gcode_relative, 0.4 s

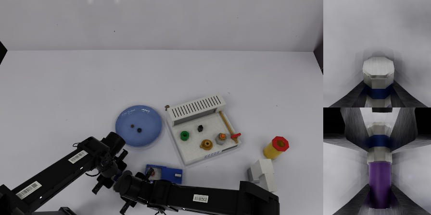R 138 119 23, 31 50 -81, 84 -54 -1, 24. L 167 166 20, -9 -14 -99, 84 -54 0, 28. Camera -45 -5 877, 52 2 -85, 2 -100 -1

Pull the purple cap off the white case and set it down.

T1 G91 G1 X-16.7 Y-30.8 Z0.4 A0.0 B0.0 C0.0 S11.7
T2 G91 G1 X0.1 Y-1.0 Z-0.6 A-0.1 B-0.1 C0.0 S16.2
